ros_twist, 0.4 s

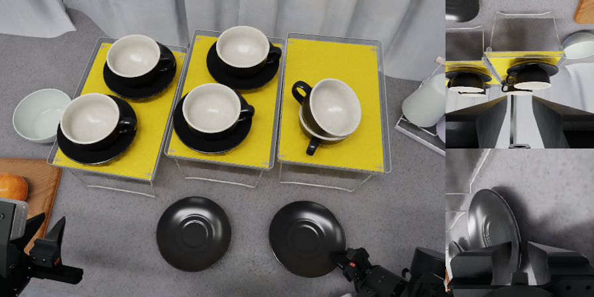R 252 -224 22, 53 49 -69, -44 -54 -72, 22. L 276 241 260, 80 -16 -57, 20 98 0, 29. Camera 149 -9 752, 43 1 -90, -2 -100 -2

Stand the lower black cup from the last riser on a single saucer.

right_twist: {linear: {x: 0.000, y: 0.001, z: 0.001}, angular: {x: 0.00, y: 0.01, z: 0.01}}
right_gripper: {position: 0.022}
left_twist: {linear: {x: 0.000, y: 0.000, z: 0.000}, angular: {x: 0.00, y: 0.00, z: 0.00}}
left_gripper: {position: 0.030}
